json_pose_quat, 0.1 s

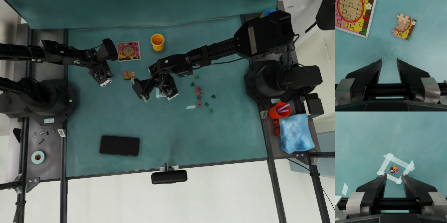R 17 -11 30, 0 3 -100, 88 47 1, 28. L 108 219 39, 10 -29 -95, -94 -34 0, 30. Camera -271 -8 861, 21 -1 -98, -10 -100 -1
{"right": {"position": [0.017, -0.011, 0.030], "rotation": [0.006, -0.516, -0.857, -0.012], "gripper": 0.028}, "left": {"position": [0.108, 0.219, 0.039], "rotation": [0.091, 0.808, -0.568, 0.127], "gripper": 0.030}}

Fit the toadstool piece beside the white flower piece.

{"right": {"position": [0.013, -0.060, 0.035], "rotation": [0.005, -0.563, -0.826, -0.011], "gripper": 0.033}, "left": {"position": [0.105, 0.210, 0.045], "rotation": [0.089, 0.809, -0.568, 0.121], "gripper": 0.031}}
